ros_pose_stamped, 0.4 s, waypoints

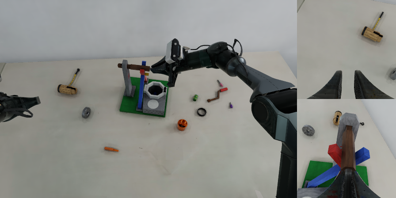R 492 -23 184, 24 85 -47, 97 -19 15, 10. L 325 392 235, 64 20 -74, 27 -96 -3, 17. Camera -2 27 714, 56 -3 -83, -5 -100 0
right_pose: {position: {x: 0.4917, y: -0.0231, z: 0.1836}, orientation: {x: -0.638, y: -0.574, z: -0.434, w: 0.274}}
right_gripper: {position: 0.0096}
left_pose: {position: {x: 0.3251, y: 0.3924, z: 0.2353}, orientation: {x: -0.924, y: -0.122, z: -0.357, w: 0.062}}
left_gripper: {position: 0.0173}

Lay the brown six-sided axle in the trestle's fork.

right_pose: {position: {x: 0.4914, y: -0.0212, z: 0.1835}, orientation: {x: -0.638, y: -0.574, z: -0.434, w: 0.273}}
right_gripper: {position: 0.0000}
left_pose: {position: {x: 0.3250, y: 0.3924, z: 0.2351}, orientation: {x: -0.924, y: -0.122, z: -0.356, w: 0.062}}
left_gripper: {position: 0.0171}
